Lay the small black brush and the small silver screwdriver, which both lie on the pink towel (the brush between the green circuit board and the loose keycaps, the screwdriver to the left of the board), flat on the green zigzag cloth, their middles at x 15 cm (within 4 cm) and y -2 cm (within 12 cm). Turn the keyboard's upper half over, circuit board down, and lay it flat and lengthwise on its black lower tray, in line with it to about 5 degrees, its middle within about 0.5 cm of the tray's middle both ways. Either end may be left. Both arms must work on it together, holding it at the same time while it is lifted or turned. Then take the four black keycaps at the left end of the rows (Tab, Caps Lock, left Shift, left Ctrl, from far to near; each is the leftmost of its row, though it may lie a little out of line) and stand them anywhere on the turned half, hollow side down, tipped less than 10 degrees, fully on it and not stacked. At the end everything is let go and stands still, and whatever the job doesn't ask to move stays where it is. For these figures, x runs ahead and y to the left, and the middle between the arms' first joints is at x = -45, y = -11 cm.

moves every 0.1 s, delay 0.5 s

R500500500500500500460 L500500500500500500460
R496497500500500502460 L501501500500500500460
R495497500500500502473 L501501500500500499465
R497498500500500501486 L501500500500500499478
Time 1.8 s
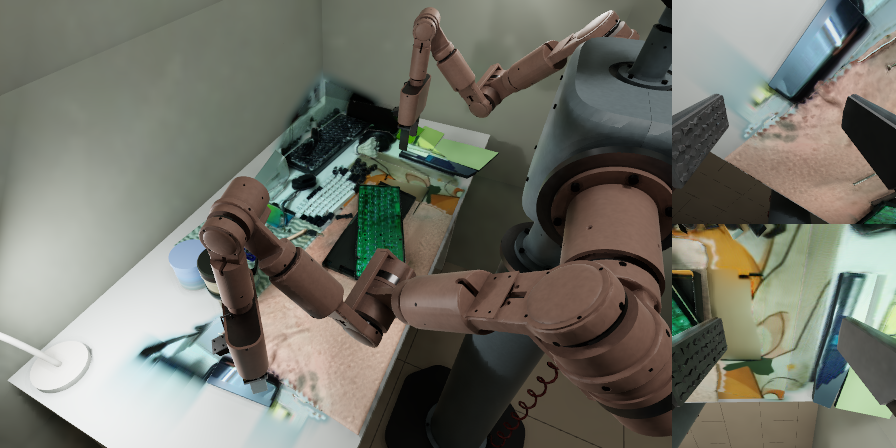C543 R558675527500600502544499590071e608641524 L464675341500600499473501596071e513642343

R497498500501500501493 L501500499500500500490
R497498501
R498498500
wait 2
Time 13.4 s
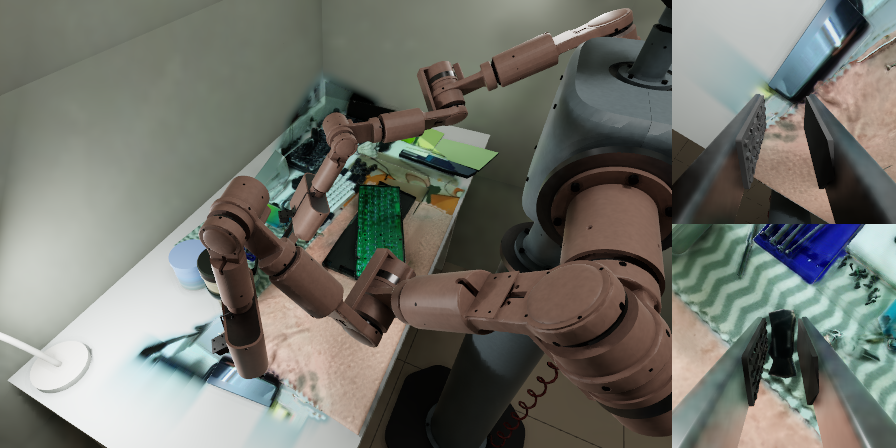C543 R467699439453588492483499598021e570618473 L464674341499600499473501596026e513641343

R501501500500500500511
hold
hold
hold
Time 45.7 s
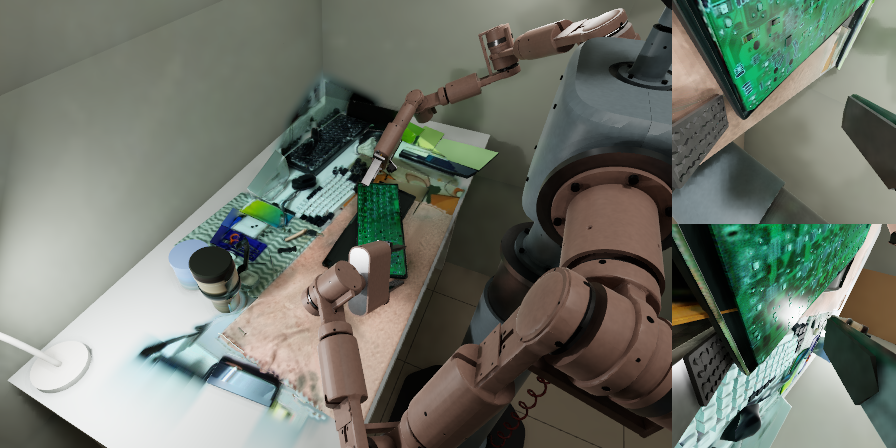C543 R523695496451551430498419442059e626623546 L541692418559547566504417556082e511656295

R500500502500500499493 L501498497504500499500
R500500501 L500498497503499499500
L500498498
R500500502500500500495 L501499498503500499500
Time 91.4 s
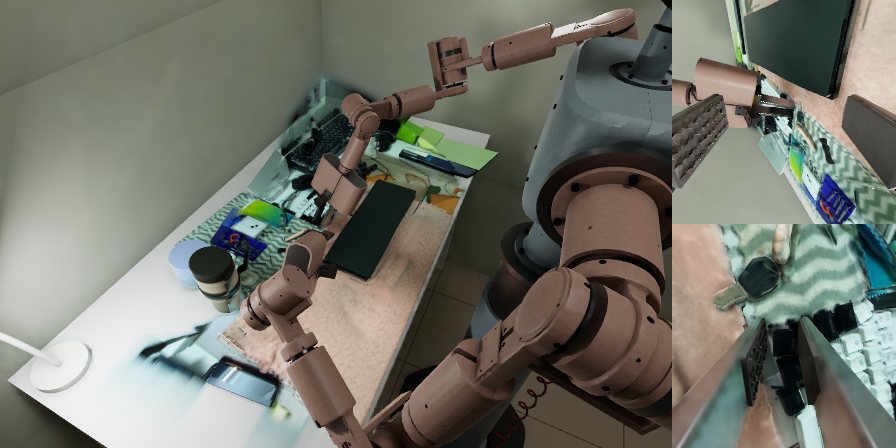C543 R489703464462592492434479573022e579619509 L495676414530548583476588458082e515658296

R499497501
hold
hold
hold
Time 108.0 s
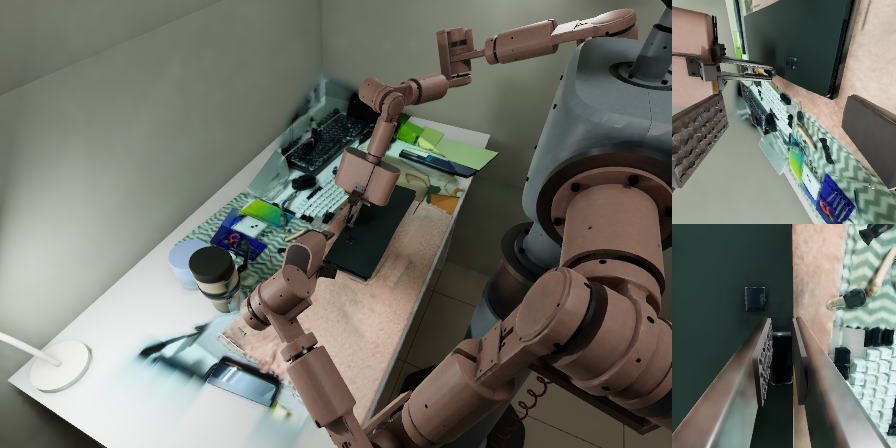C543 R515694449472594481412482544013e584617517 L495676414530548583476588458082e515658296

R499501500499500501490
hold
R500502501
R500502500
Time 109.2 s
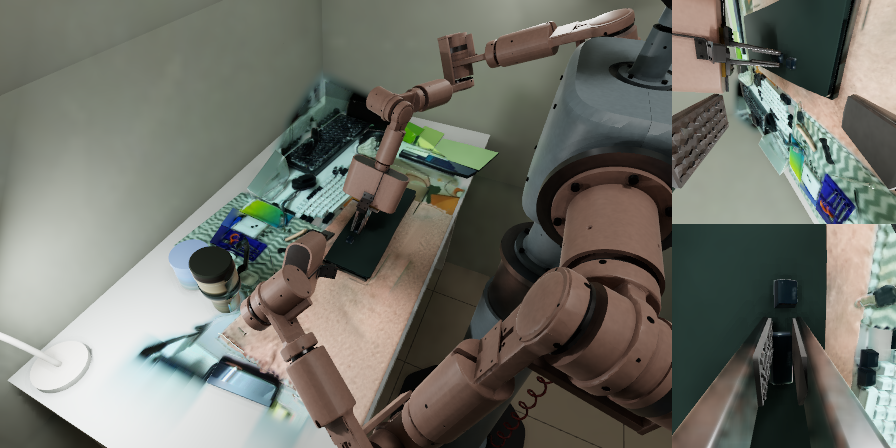C543 R515695449470594481412481544013e586620518 L495676414530548583476588458082e515658296

R500500500
R500500500
hold
hold
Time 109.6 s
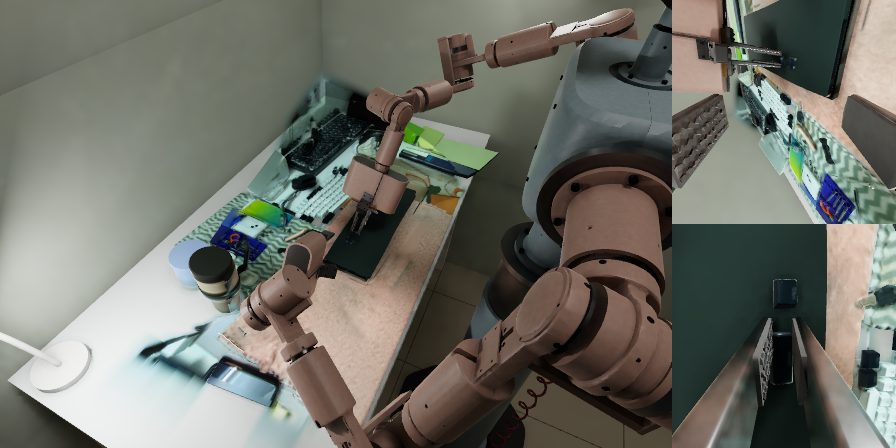C543 R515695449470593481412481544013e586620518 L495676414530548583476588458082e515658296

hold
R500500500
R500500500500500500523
R500500500500500500523
R500499500500500500510
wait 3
R500494500
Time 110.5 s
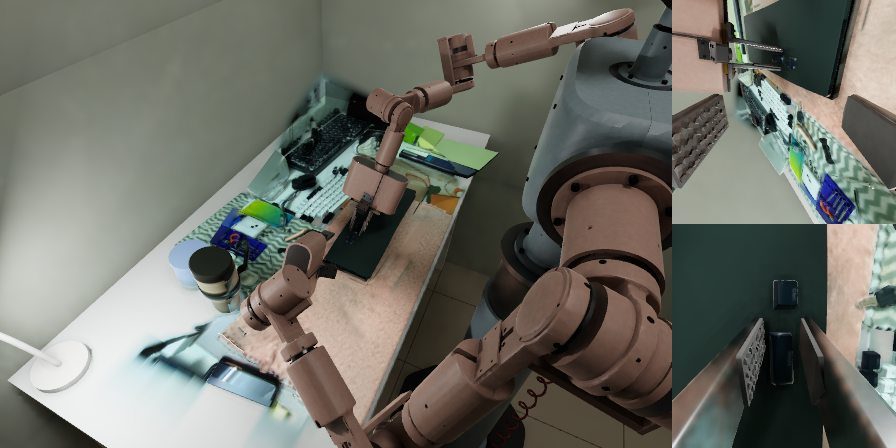C543 R515696449470593481412481544035e586620518 L495676414530548583476588458082e515658296

R500489500
R500483500
R500478500
R499486500
R499496500
hold
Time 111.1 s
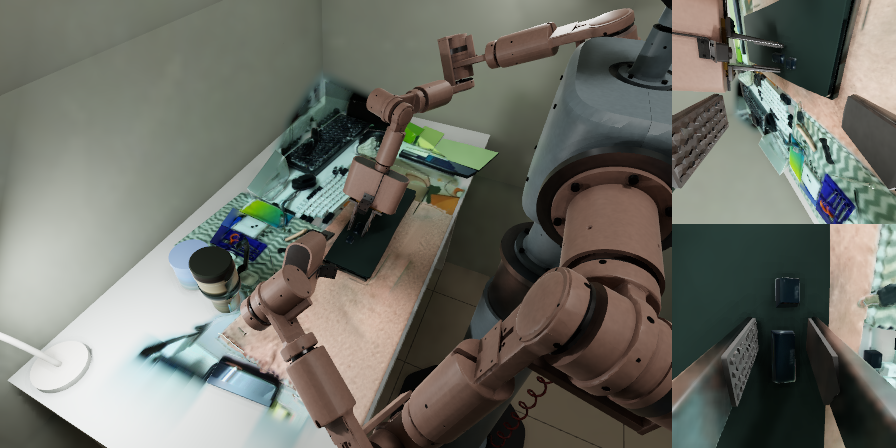C543 R516694449471594481412482544035e585619518 L495676414530548583476588458082e515658296

hold
hold
R496500501e499500499
R486501504e497500495
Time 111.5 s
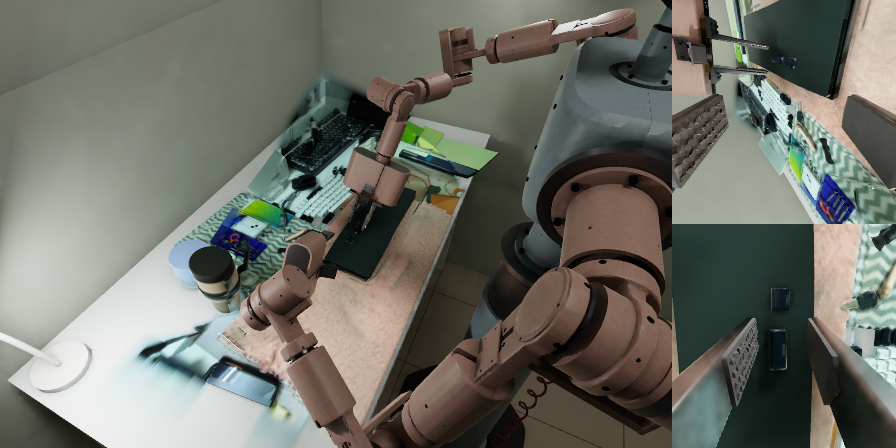C543 R515689449470594481412481544035e584617519 L495676414530548583476588458082e515658296

R474502507501501501500e493499491
R465503510e491498487
R459504513501501502500e489498484
R457506517e488498482
R460508518501501501500e487497479
R464511519502501500500e487497478
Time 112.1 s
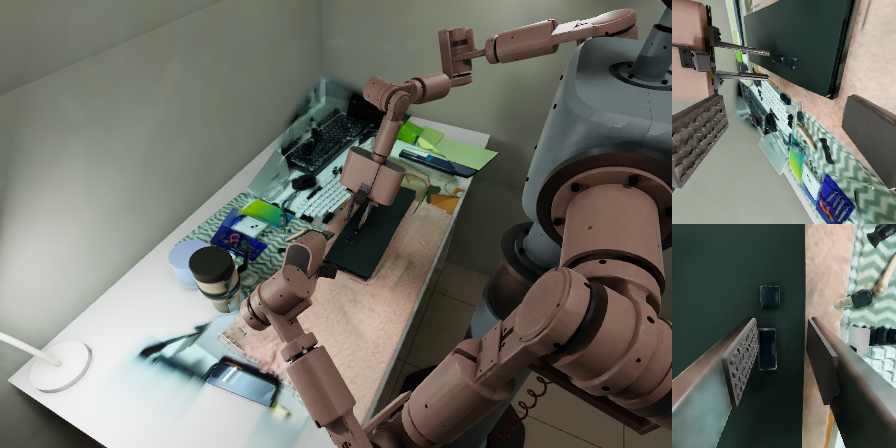C543 R508690452470594482412481544035e582616516 L495676414530548583476588458082e515658296

R470513518e488496478
R478514516501501499500e489496480
R485514514502501498500e491497482
R490511509e493497485
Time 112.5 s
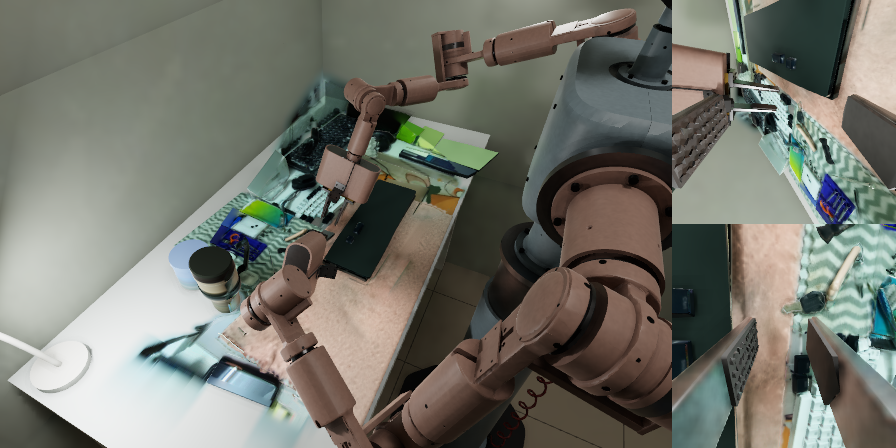C543 R491694460468594484413478544035e578616509 L495676414530548583476588458082e515658296

R495506504e497498493
R499502501e499499497
hold
hold
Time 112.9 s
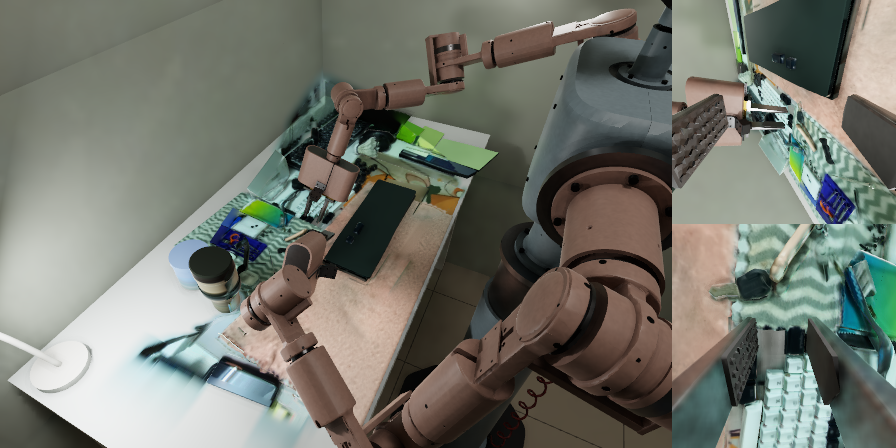C543 R483699467470594486413478544035e575615503 L495676414530548583476588458082e515658296

hold
hold
R499501500500500500495
R499502501500501500495
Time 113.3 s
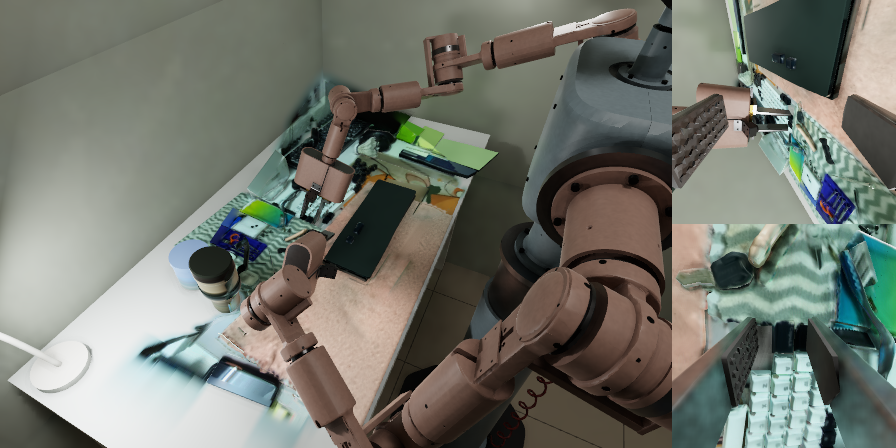C543 R482700468470594487413478544034e573614500 L495676414530548583476588458082e515658296

R500502500500501499495
R500502500500501499495
R499502500500501500495
R499501500500500500495
R500502500
R500502500
R500503500
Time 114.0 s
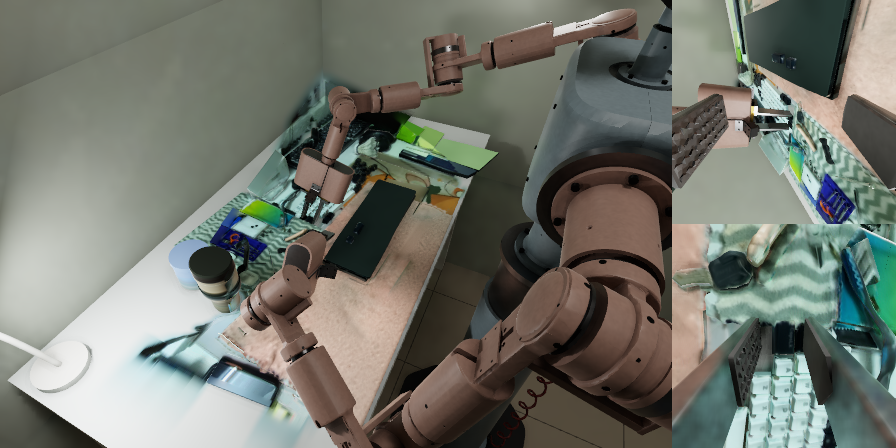C543 R482701468470595487413479545028e573614499 L495676414530548583476588458082e515658296

R500503500
R500503500
R500502500
R500502500
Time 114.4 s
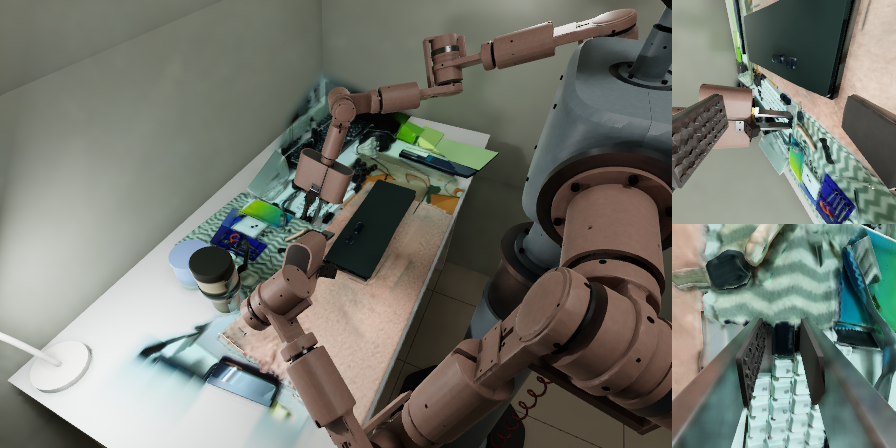C543 R481702468470595487413479545025e573614499 L495676414530548583476588458082e515658296

R500502500
R500503500
R500503500
R500503500
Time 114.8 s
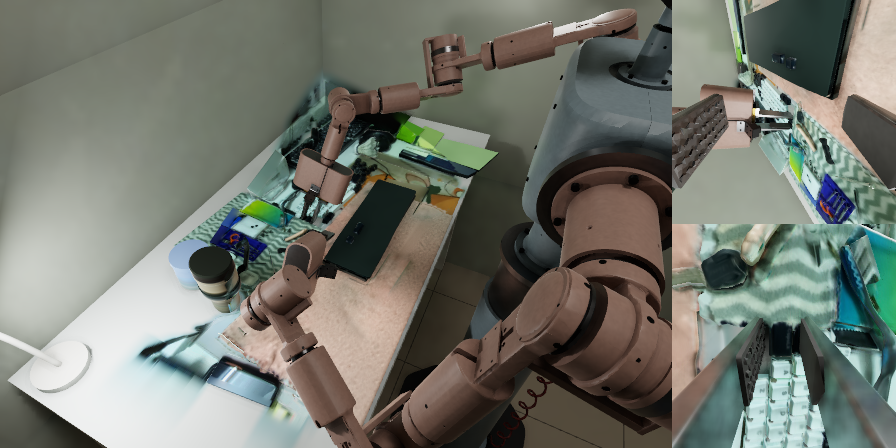C543 R481702468470595487413479545025e573614498 L495676414530548583476588458082e515658296

R500502500
R500500500
hold
hold
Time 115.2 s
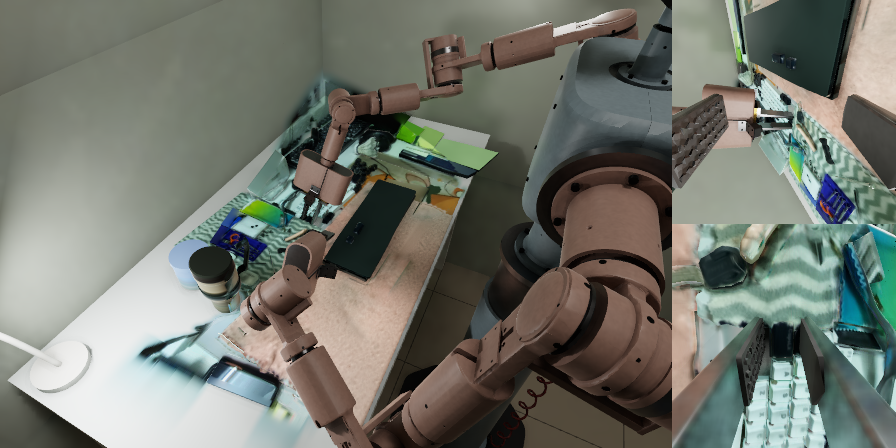C543 R481703468470595487413479545025e573614498 L495676414530548583476588458082e515658296

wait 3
R500500500500500500495
R500500500500500500495
R500500500500500500495
R500500500500500500495
R500500500500500500495
R500500500500500500495
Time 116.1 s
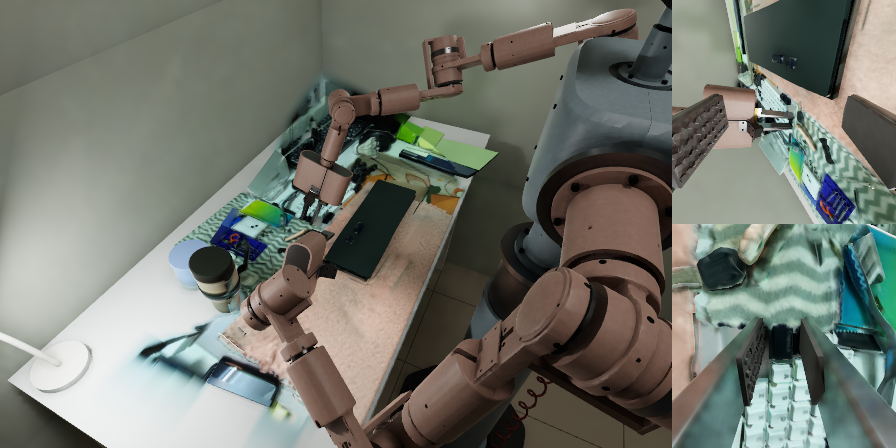C543 R481703468470594487414479545022e573614498 L495676414530548583476588458082e515658296

R500500500500500500495
R500500500500500500495
R500500500500500500495
R500500500500500500495
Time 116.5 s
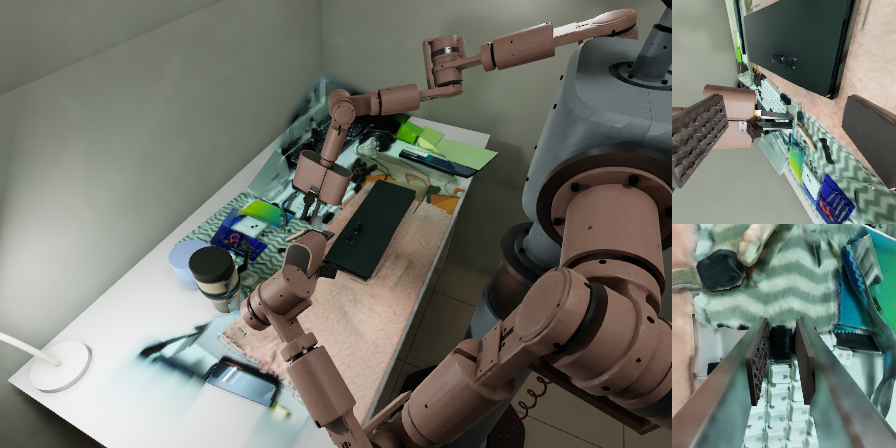C543 R481703468470594487414479545016e573614498 L495676414530548583476588458082e515658296

R500500500500500500495
R500500500500500500495
R500495500500500500507
R500489500
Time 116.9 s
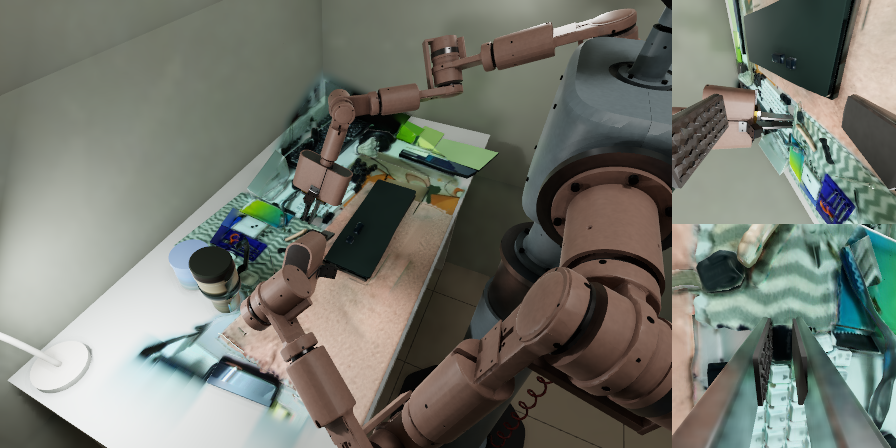C543 R481703468470594487414479546013e573614498 L495676414530548583476588458082e515658296

R505482500
R510478500
R520475500
R527473500
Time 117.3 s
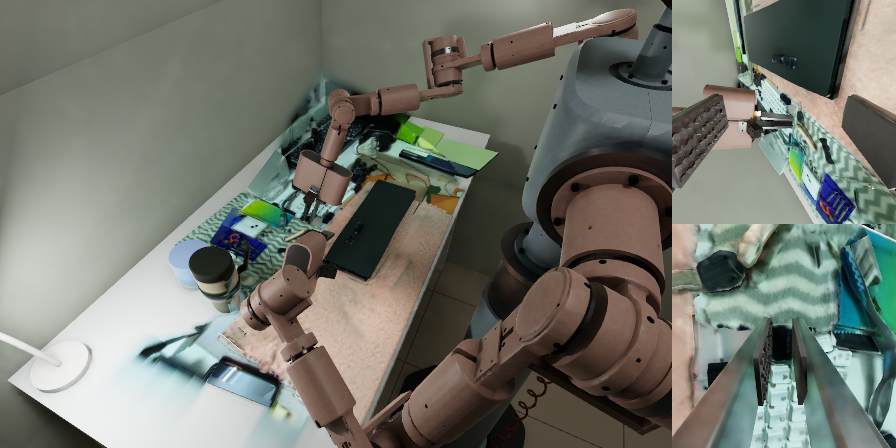C543 R481703468470595487413479545013e573614499 L495676414530548583476588458082e515658296

R531471501
R533470500
R519482501
R505495503
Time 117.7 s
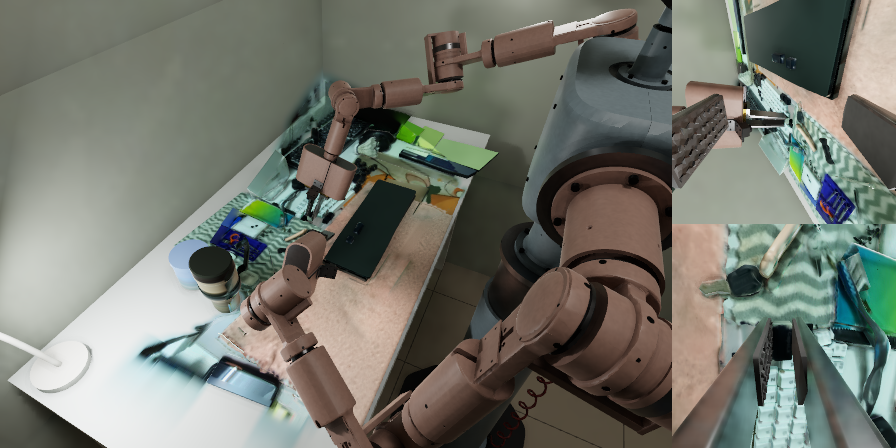C543 R486694466470595487414479546013e575613505 L495676414530548583476588458082e515658296

hold
hold
hold
R504502500e503502503
